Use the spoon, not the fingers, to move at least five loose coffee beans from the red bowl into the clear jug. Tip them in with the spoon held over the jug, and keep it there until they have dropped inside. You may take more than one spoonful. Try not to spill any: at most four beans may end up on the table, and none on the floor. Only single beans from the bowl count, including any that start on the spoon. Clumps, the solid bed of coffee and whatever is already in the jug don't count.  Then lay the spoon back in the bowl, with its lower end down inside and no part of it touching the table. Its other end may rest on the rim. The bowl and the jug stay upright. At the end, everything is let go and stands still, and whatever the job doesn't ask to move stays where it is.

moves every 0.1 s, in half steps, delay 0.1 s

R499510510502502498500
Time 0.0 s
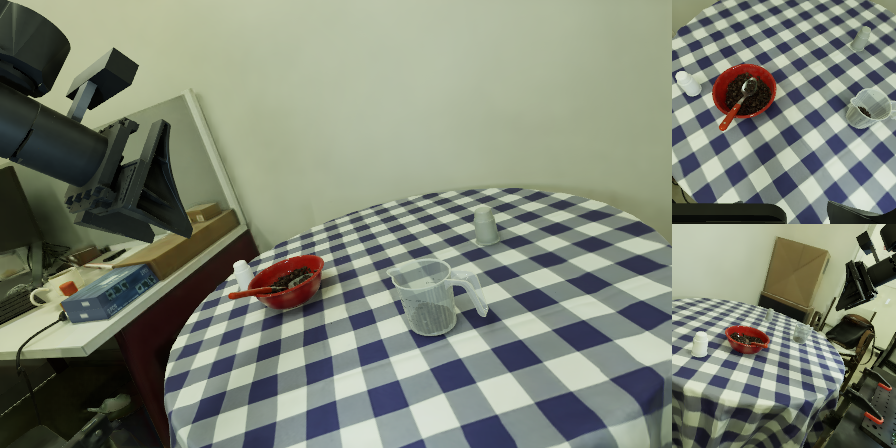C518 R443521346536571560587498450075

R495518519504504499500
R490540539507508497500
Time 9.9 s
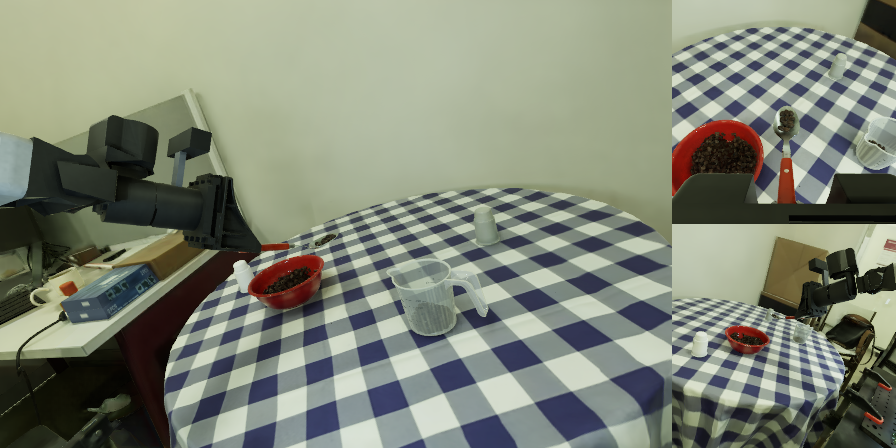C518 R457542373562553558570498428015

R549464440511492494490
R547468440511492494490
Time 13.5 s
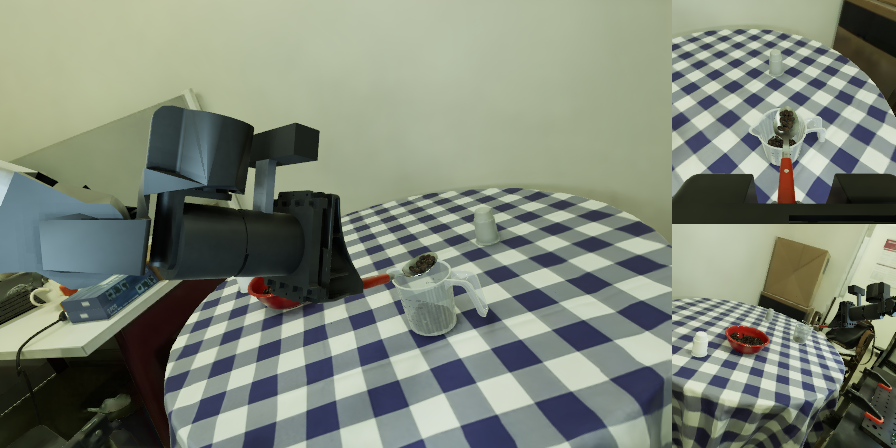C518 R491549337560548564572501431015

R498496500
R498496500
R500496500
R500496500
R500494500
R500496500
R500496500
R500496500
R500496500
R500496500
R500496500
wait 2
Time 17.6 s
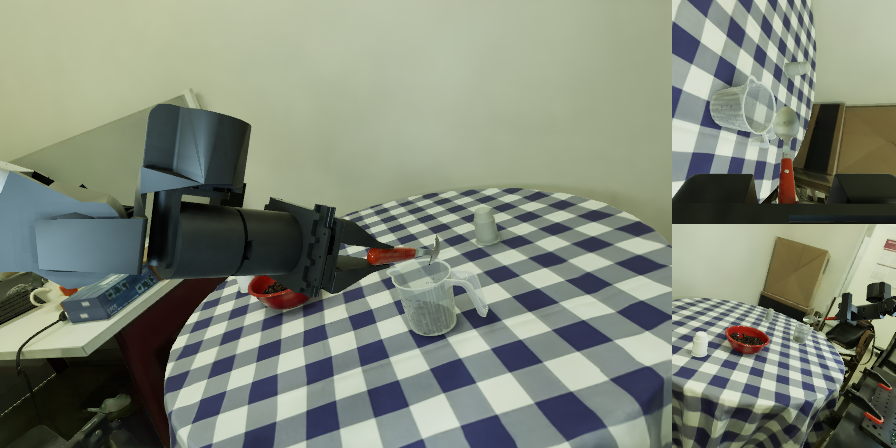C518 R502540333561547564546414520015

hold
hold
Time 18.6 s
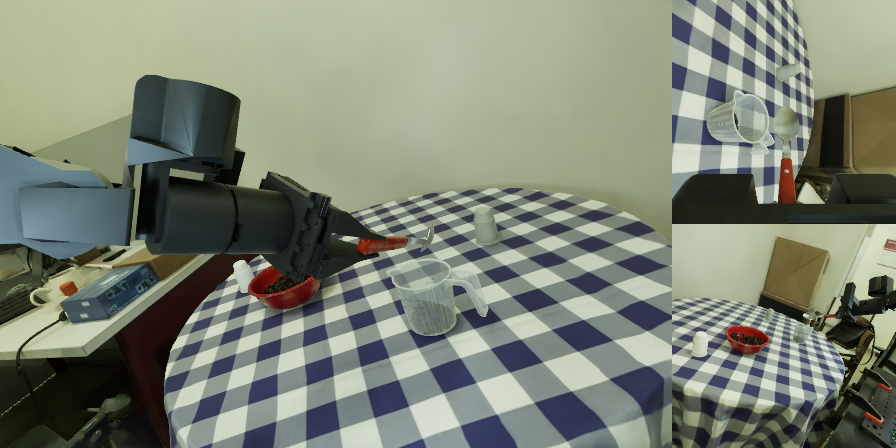C518 R500536334560547565560420502015

R438504552534534545490
R436502553532534543490
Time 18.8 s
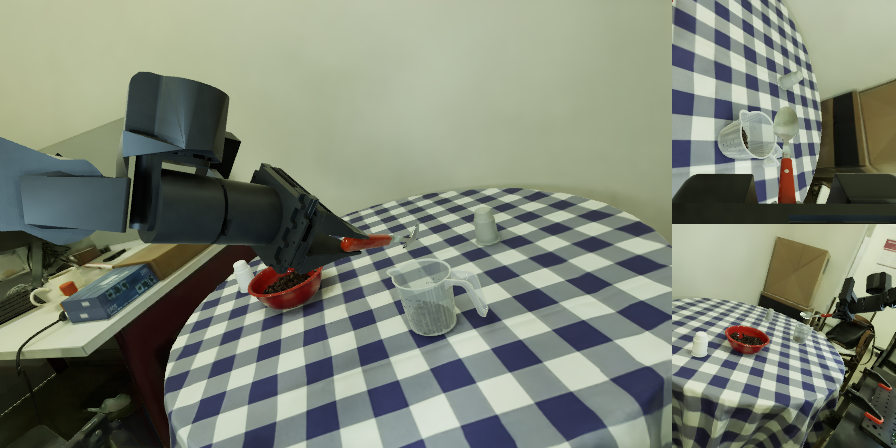C518 R495537339558547566568427493015

R450498541525532534490
R454494540524532530490
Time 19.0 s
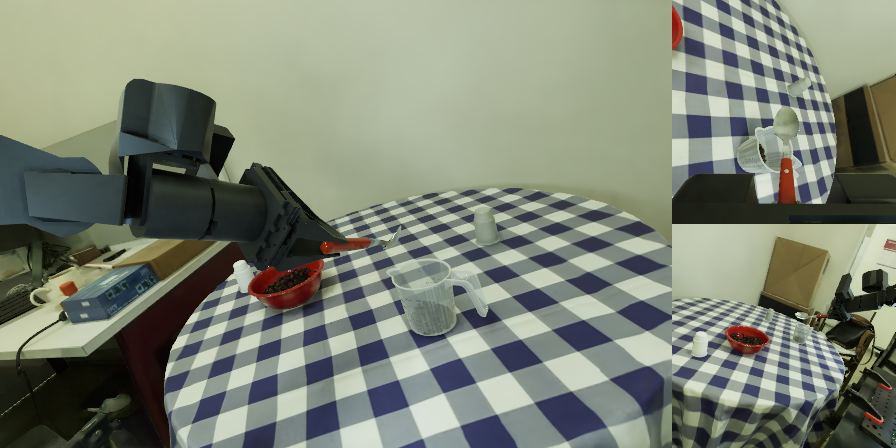C518 R487538345556549567575436484015

R453490542524534530490
R446488551524532530490
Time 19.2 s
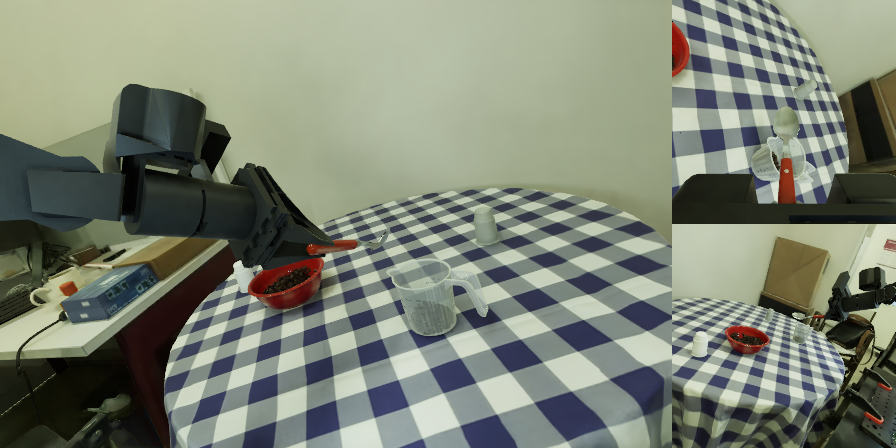C518 R485539347557550566577440479015

R441486556524532528490
R441488556524532528490
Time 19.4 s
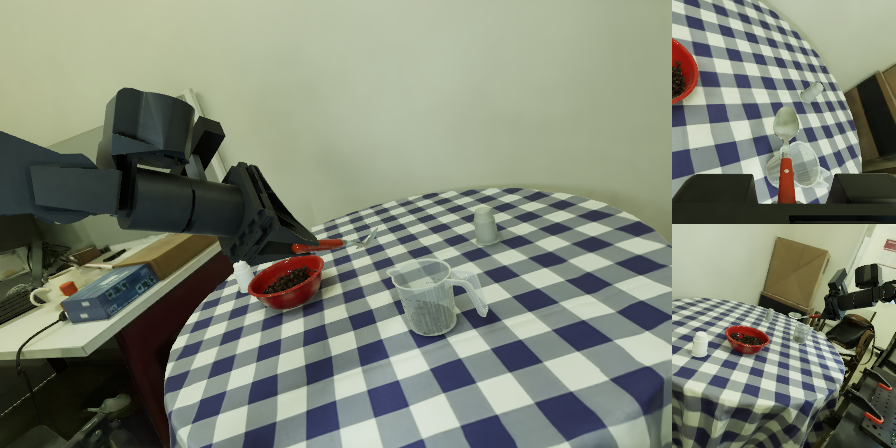C518 R479538352556550566580446472015

R442492552522532528490
R458496538517530523490
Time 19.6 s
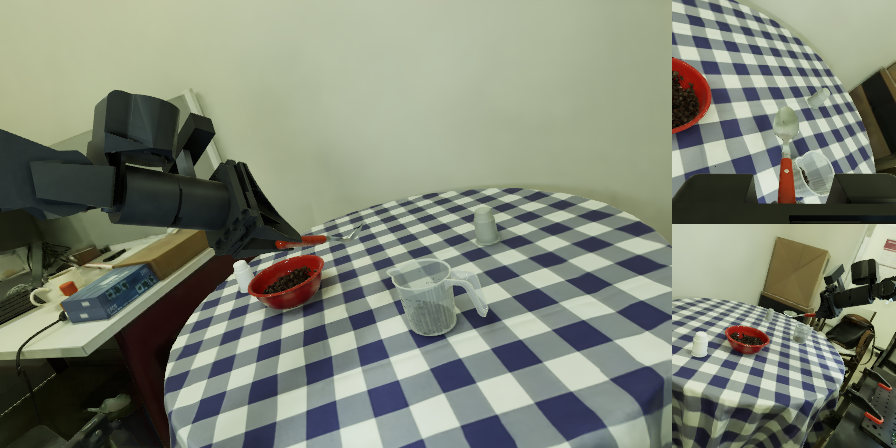C518 R472537359556549567582454465015

R460498539517530525490
R457504544516530527490
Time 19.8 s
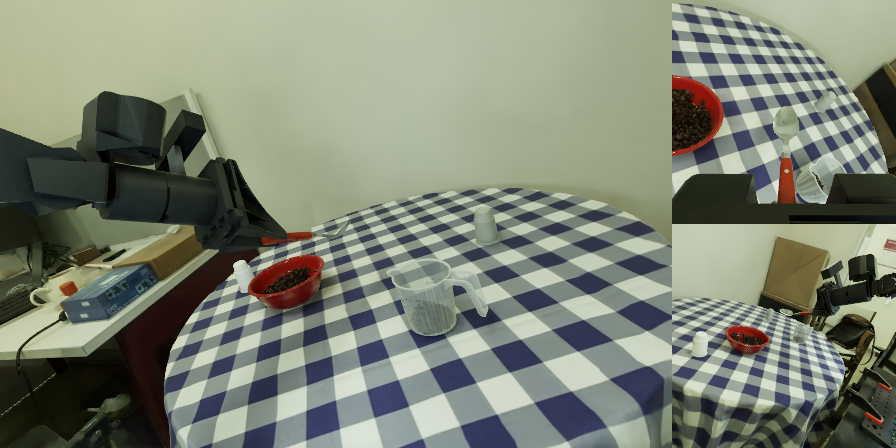C518 R469536362556548567582458461015

R448508553516530529490
R457516546513526524490
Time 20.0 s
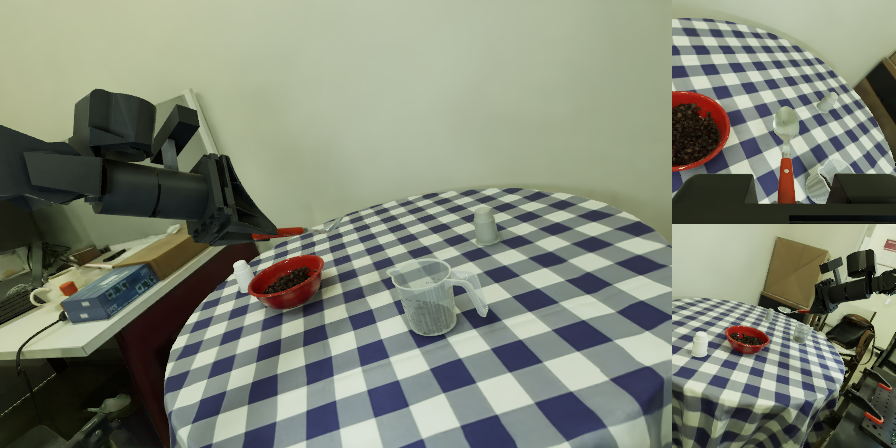C518 R465534365557547567582464456015

R455524544510526526490
R455526544510530528490
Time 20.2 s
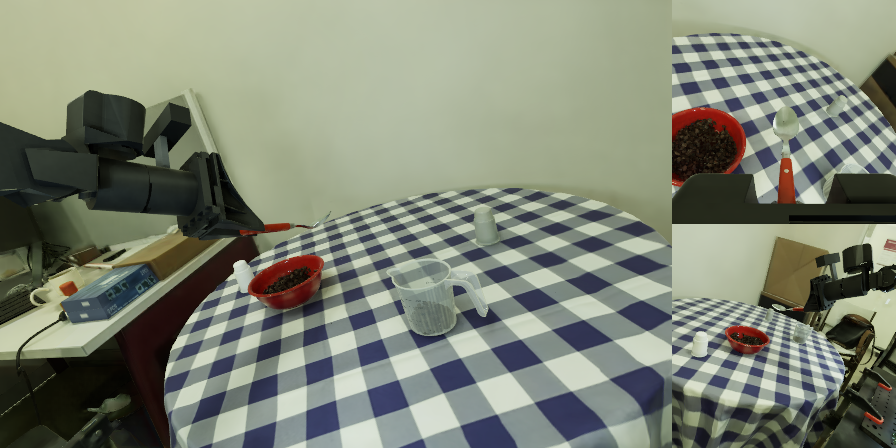C518 R460534370556547568583470452015

R447522555514530530490
R459518543511524524490
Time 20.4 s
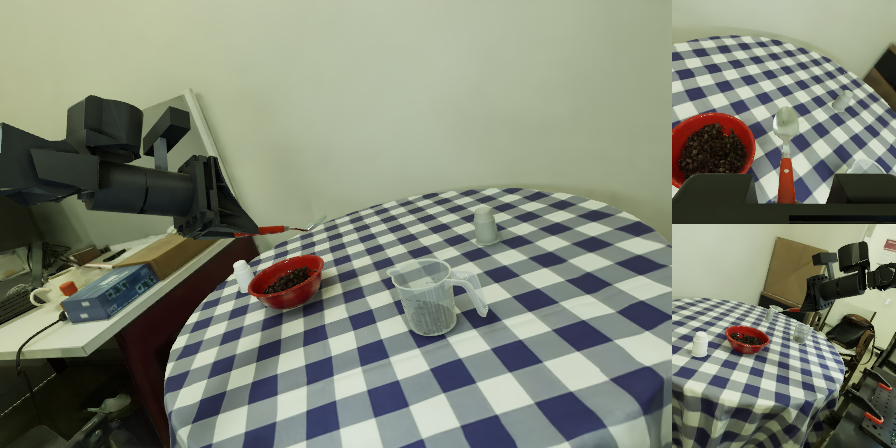C518 R456534373557548567582477447015

R460520541512526526490
R459522545512530528490
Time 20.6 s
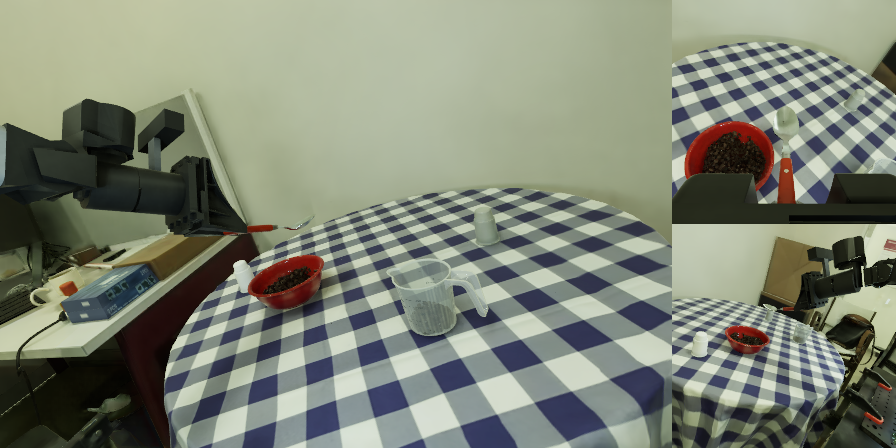C518 R451534378556548568582483445015

R459520549512530528490
R446524555512526526490
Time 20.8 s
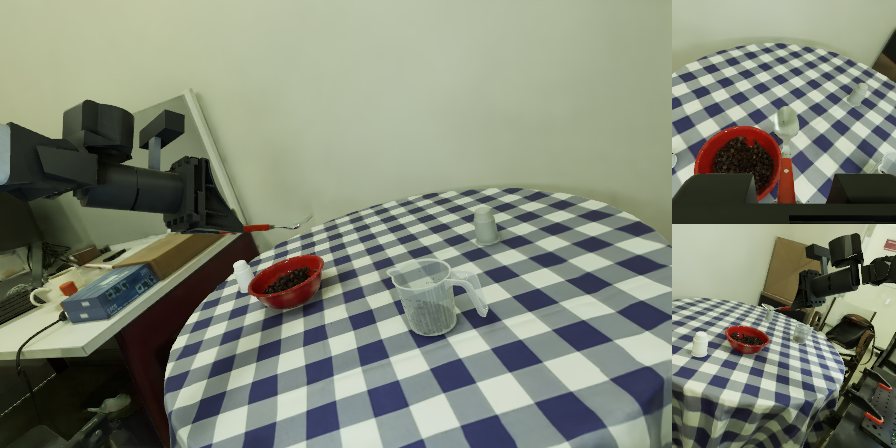C518 R449534381557548567579490440015

R444528554511524524490
R452546550506522517490
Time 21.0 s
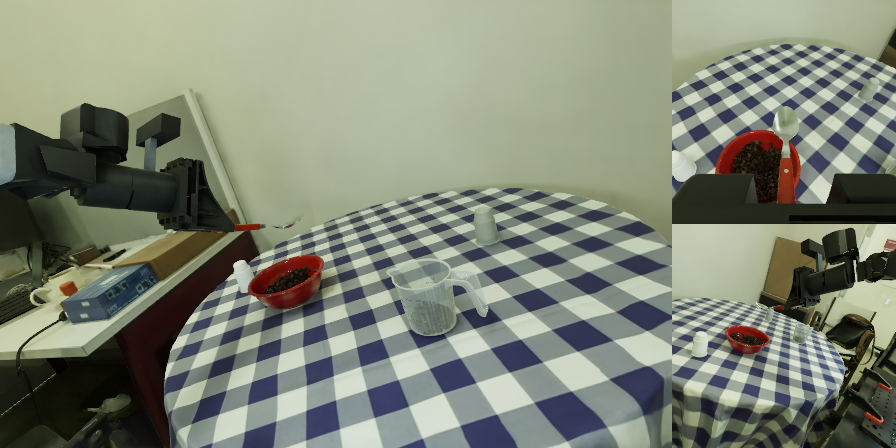C518 R444534386556548567578497437015

R457560544500518512490
R471580532497516508490
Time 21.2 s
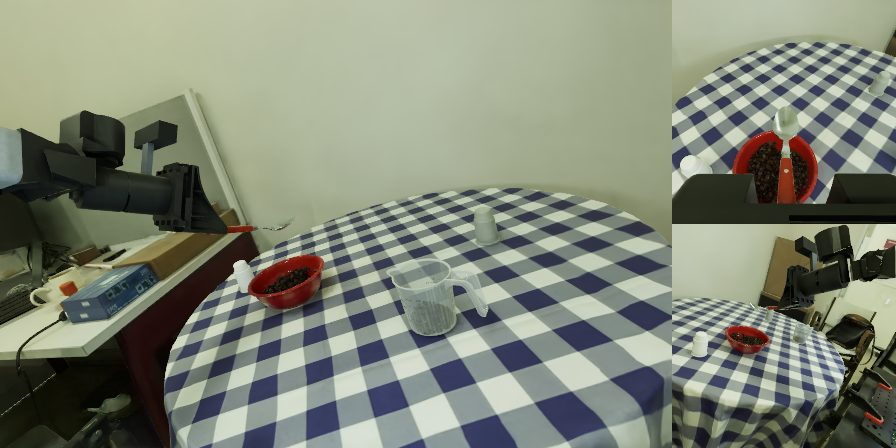C518 R438537390555550567576502436015

R480588529497514504490
R490590527502514502490
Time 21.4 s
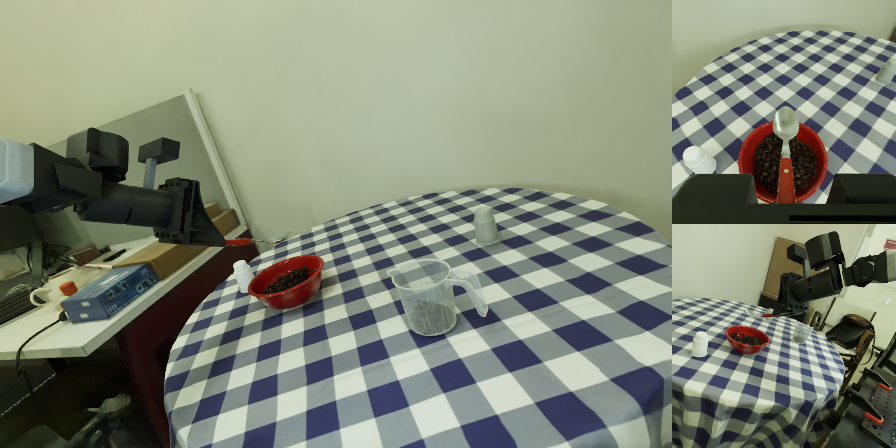C518 R436542391555552565576501435015

R495594519504512501490
R499578510502512500490
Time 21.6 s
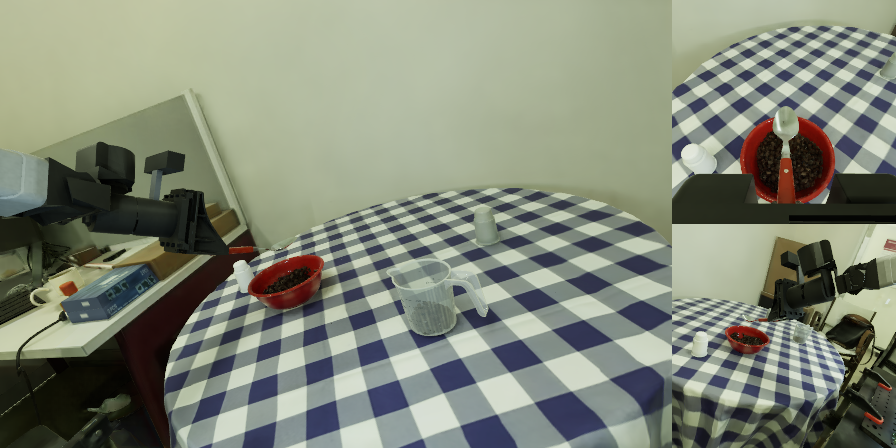C518 R435546393556552565575502434015

R499576506502510500490
R501566508504510501490
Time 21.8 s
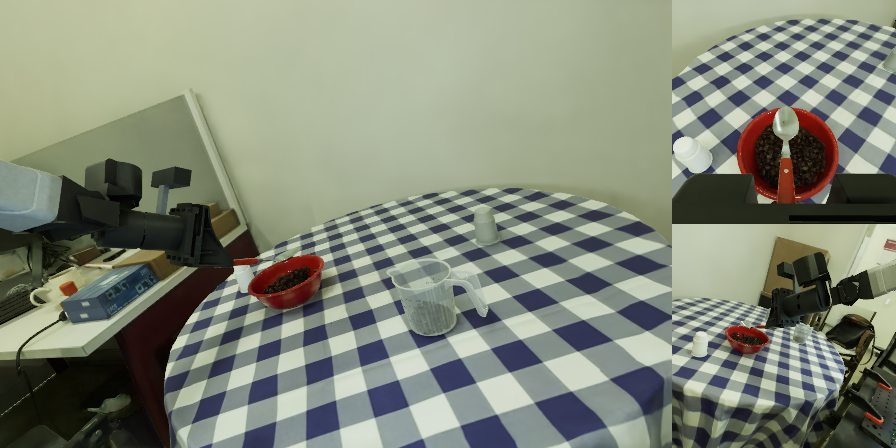C518 R435552393556552564575501434015

R499564508504508501490
R497566504500508500490
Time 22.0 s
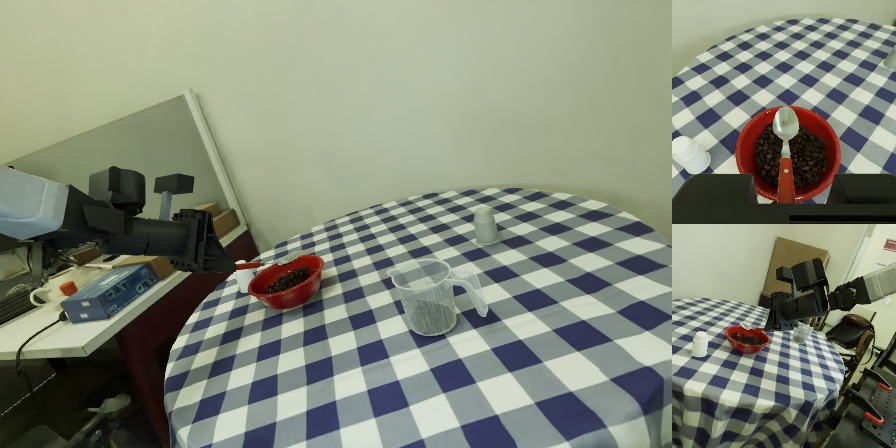C518 R435554394557551565574502433015

R498564502500508500490
R498558502500508500490
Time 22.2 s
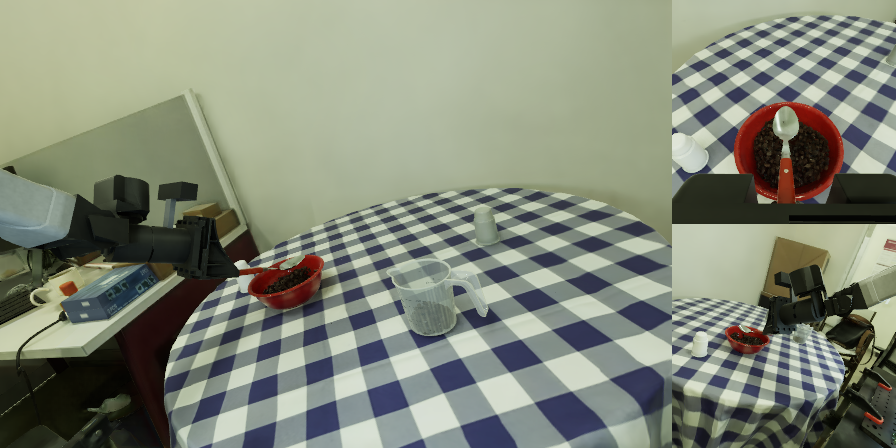C518 R435557394557551565574502433015

R498554502500508502490
R496546499498508502490
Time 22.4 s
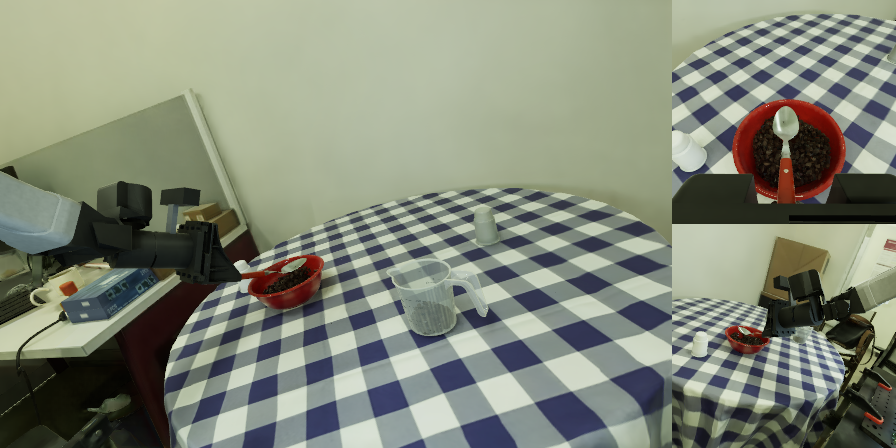C518 R435559394557551565574502433015

R496546499498508502490
R496550497498508502490
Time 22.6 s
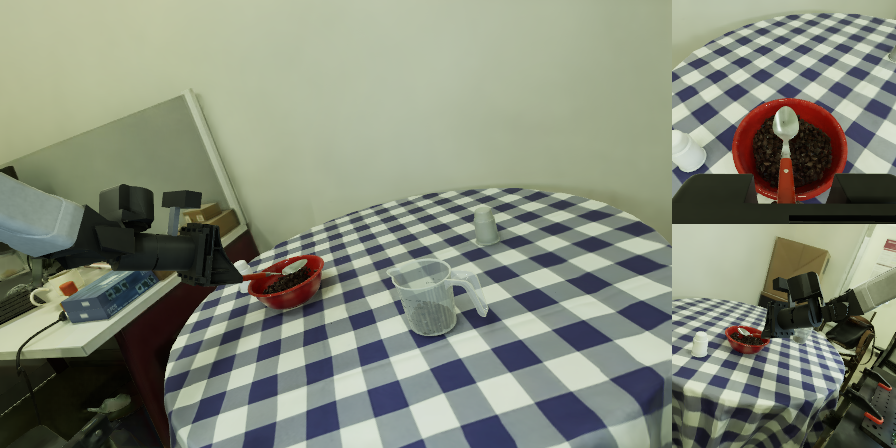C518 R435560395557550565574503433015

R497554495498508502490
R495554493496508501490
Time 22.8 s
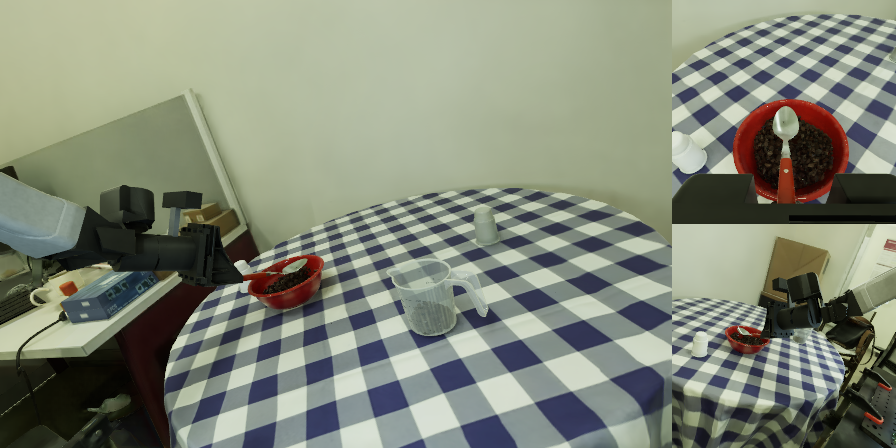C518 R435561395557550566574503433015

R495550493496508501490
R497542495496508501490
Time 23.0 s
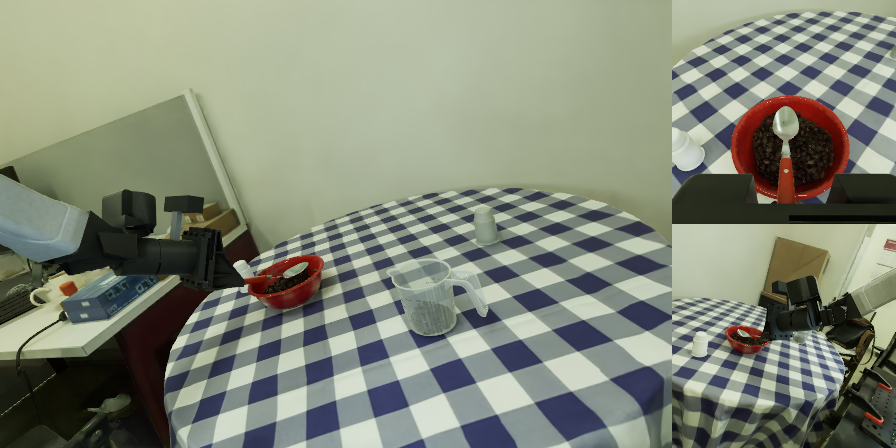C518 R435563395557550565574503433015

R497538495498508502490
R497538495496508501490
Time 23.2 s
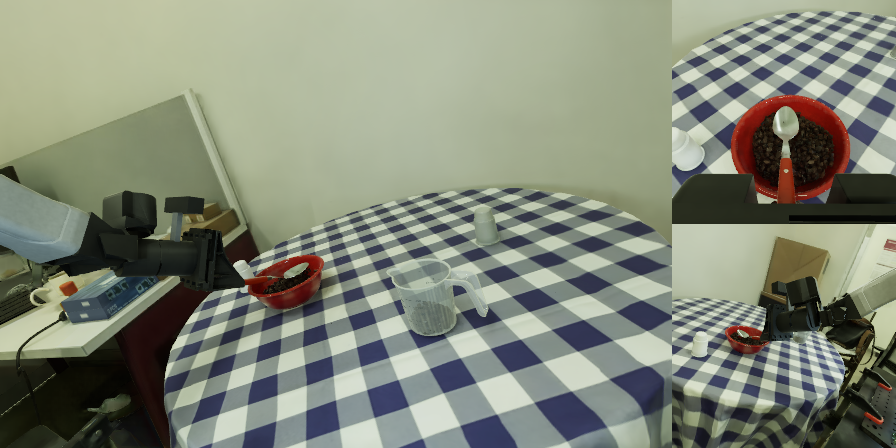C518 R435563395557550565574503433015

R497538495496508501490
R495540493496508501490
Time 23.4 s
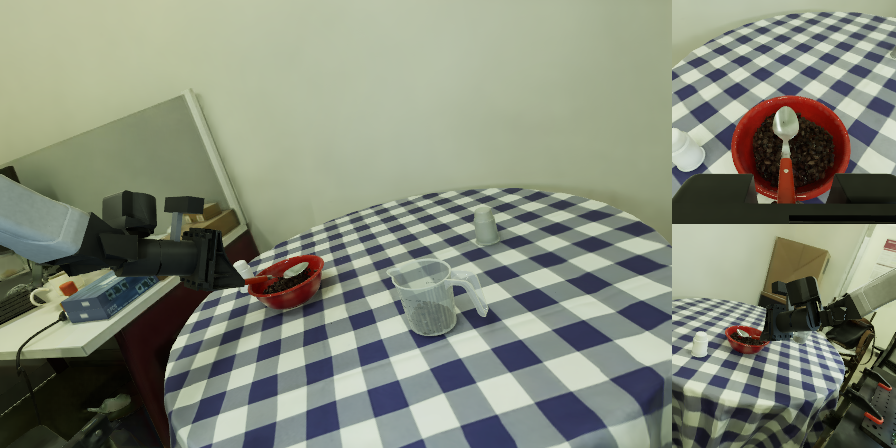C518 R435563395557550565574503433015

R495534493496506501490
R499518496
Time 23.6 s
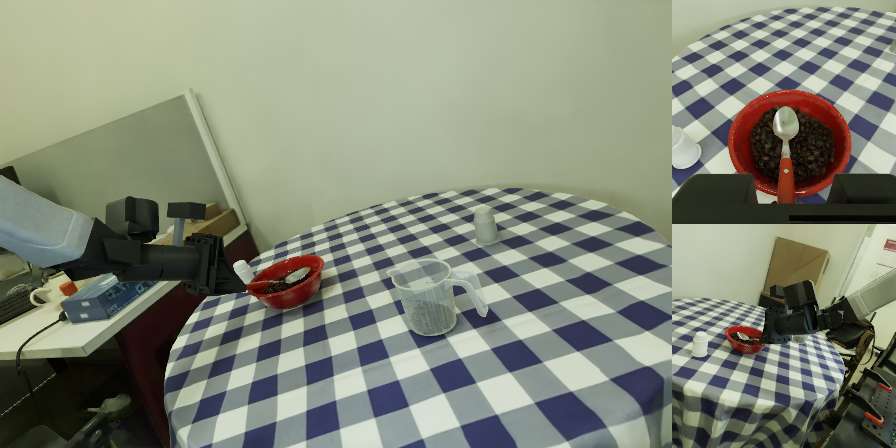C518 R435566394558551564573502432015

R502504498
hold
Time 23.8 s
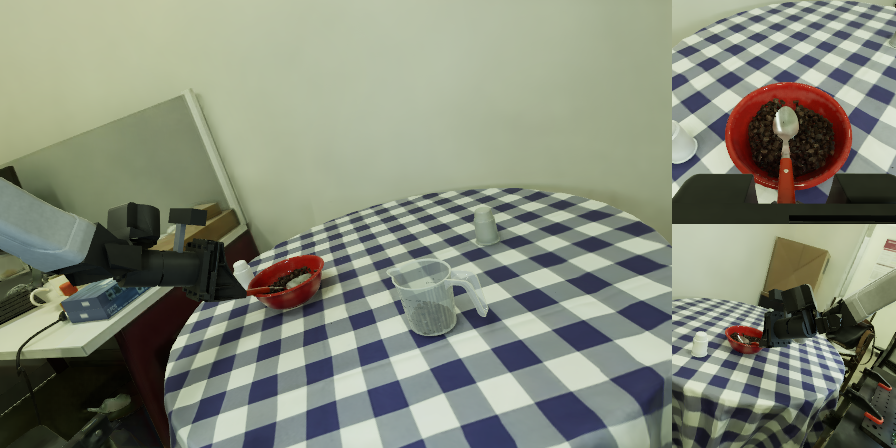C518 R435568394558552563572502431015

hold
hold
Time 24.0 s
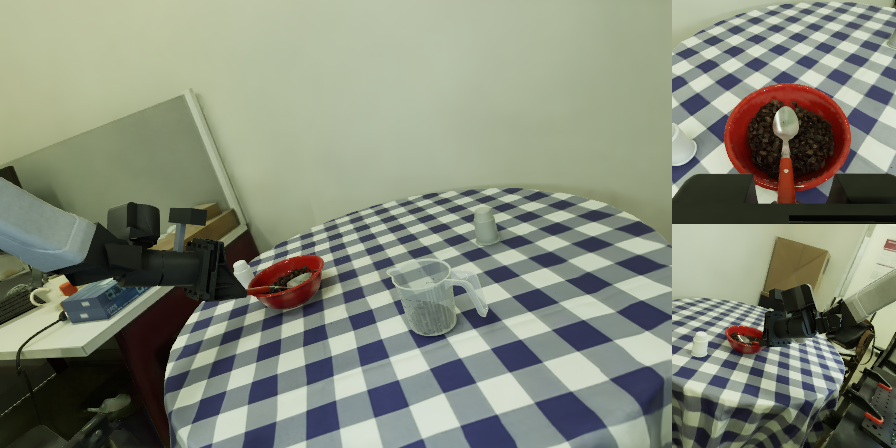C518 R435567394559551563572502431015

R500500500500500500540
R500500500500500500540
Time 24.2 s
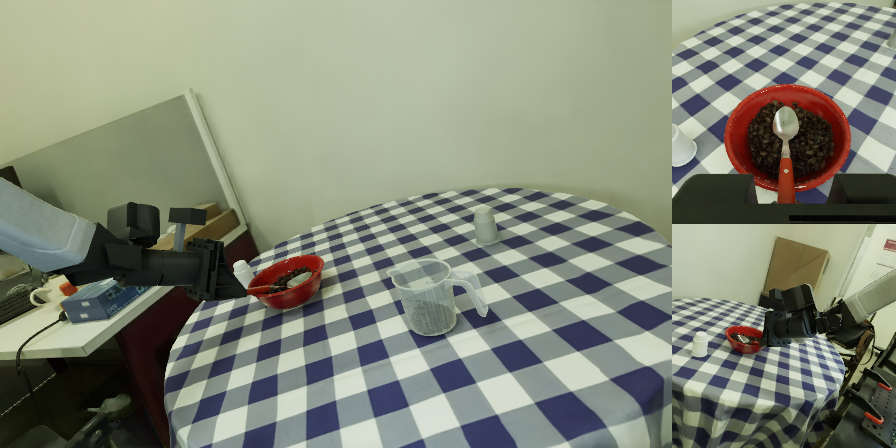C518 R435567394559551563572502430017

R500500500500498500540
R498502498498498500534
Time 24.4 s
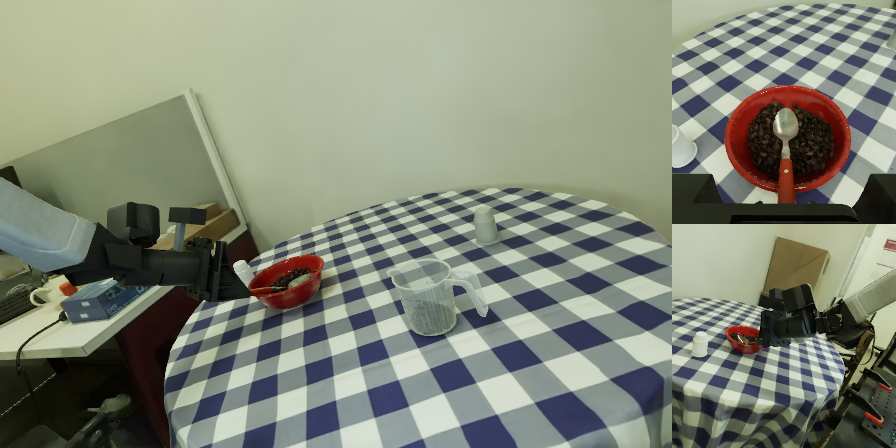C518 R435567394559551563572503430050

R498504498498498500514
R498504498498498500509
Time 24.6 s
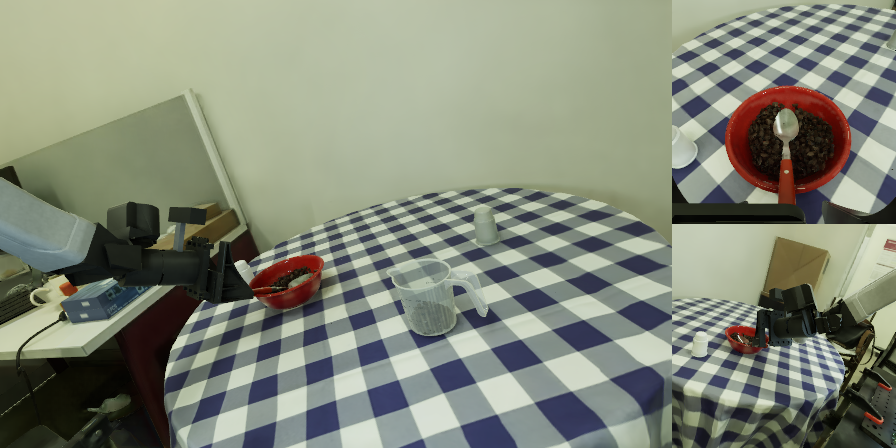C518 R435567394559551563572503430071

hold
hold
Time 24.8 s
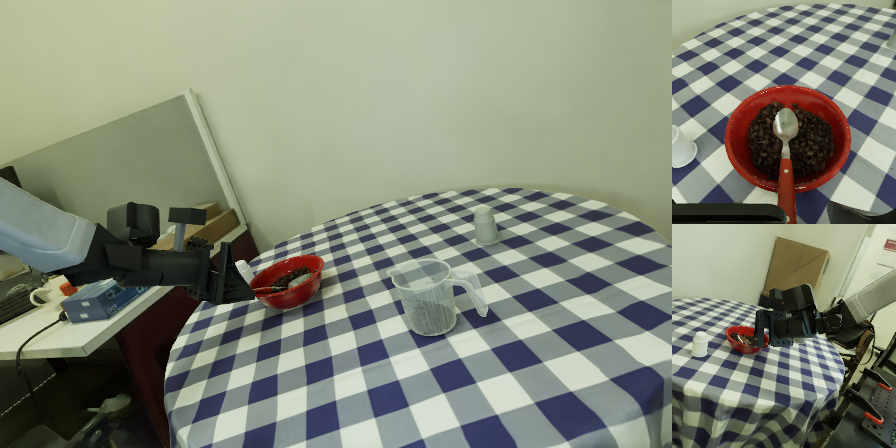C518 R435567394559551563572503430075

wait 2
R495494495
R489486490
R475462474
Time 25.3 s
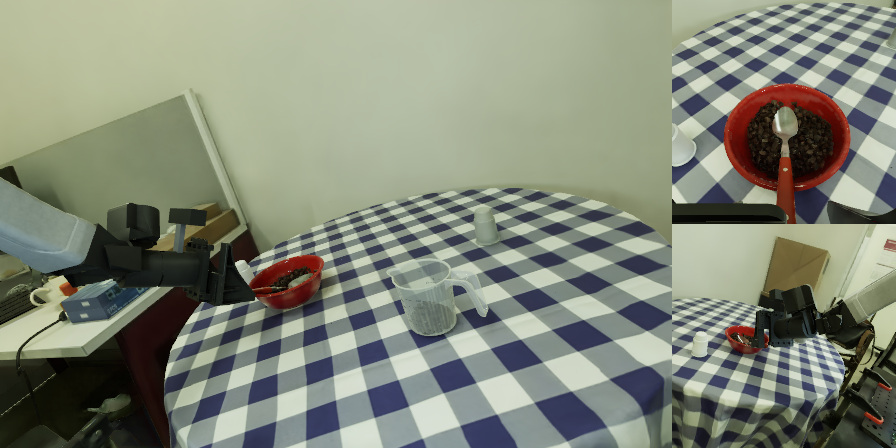C518 R435568393559551562572502430075

R461434462
R451406450
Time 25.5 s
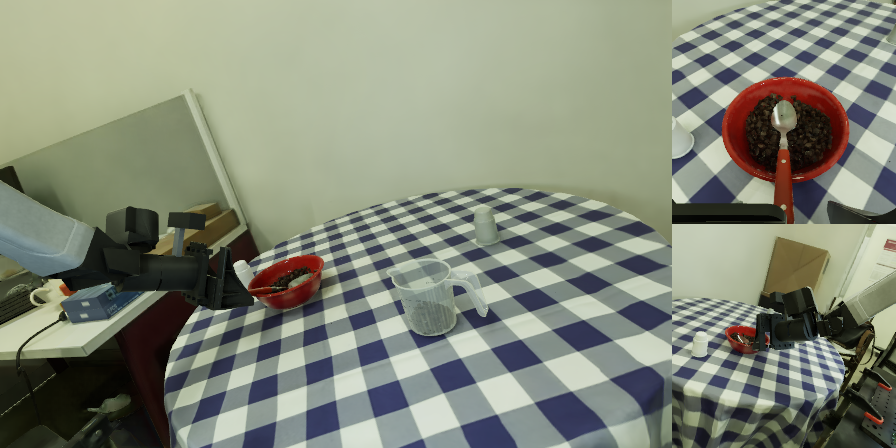C518 R433569391558553562573501431075

R451388450506502499500
R466410457506506501500
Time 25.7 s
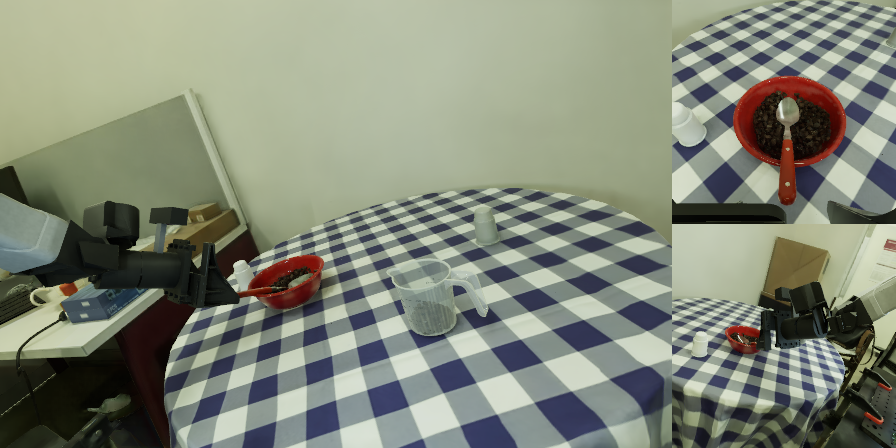C518 R428562388557552564574501433075

R480444459500508502500
R493480465494508501500
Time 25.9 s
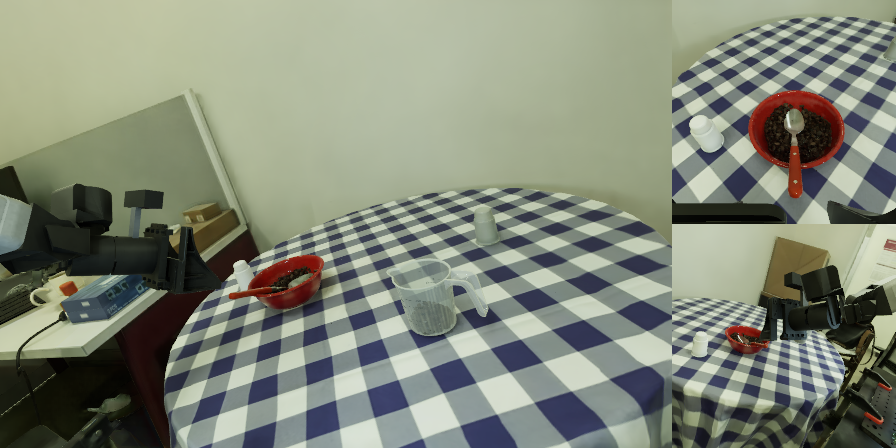C518 R425554387557549566574504433075

R501496468492506501500
R500492476494506501500
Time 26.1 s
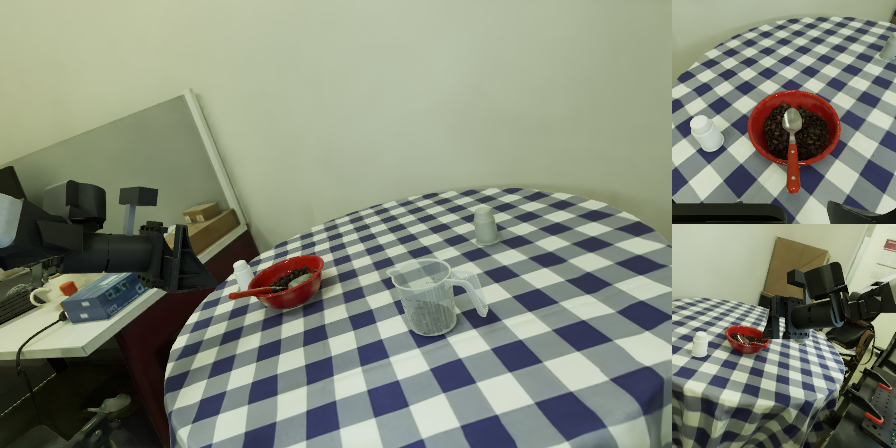C518 R425554386557550565574503432075

R499486482
R500480488
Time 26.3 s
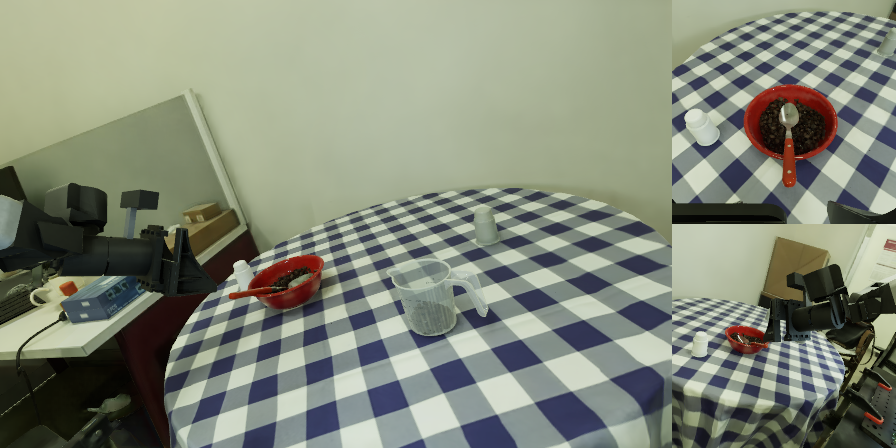C518 R425555384558552563573502432075

R499478490
R499476494
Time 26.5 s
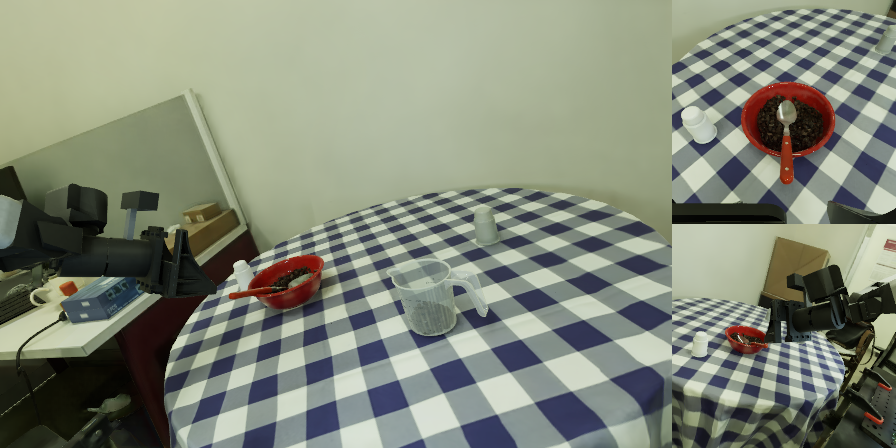C518 R425555384558552562573501431075

R500478498
R500486502
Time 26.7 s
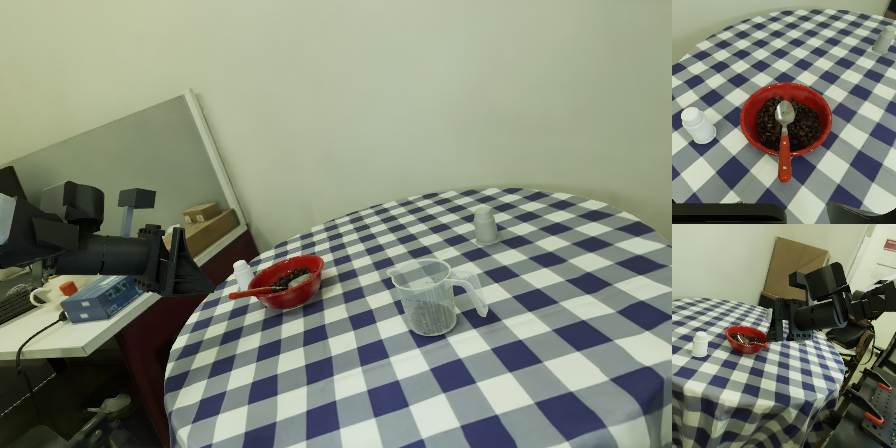C518 R425553383559552562572501431075

R501494504
R499498504
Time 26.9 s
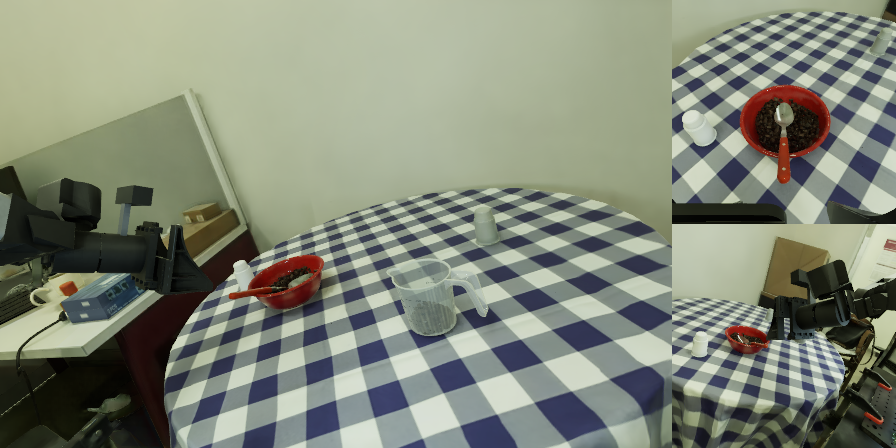C518 R425553382559552562572502430075

R499496506
R501496506
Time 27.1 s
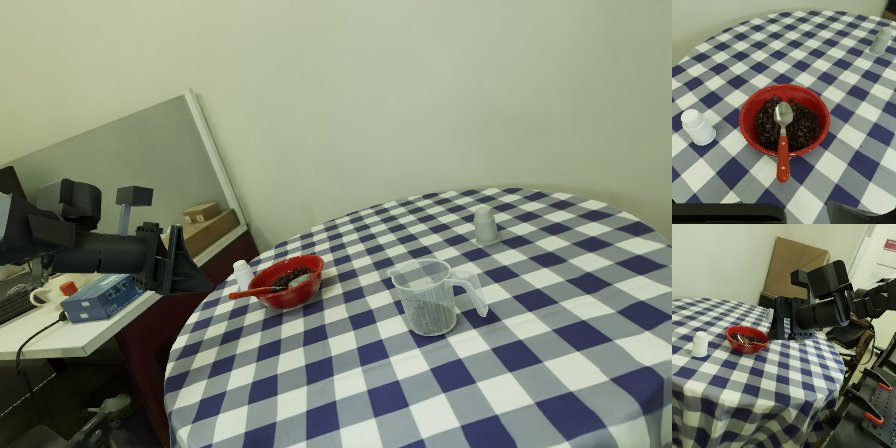C518 R425553382559552562572501430075

R499496506
R499496506
R499496506
R501496504
R499500504
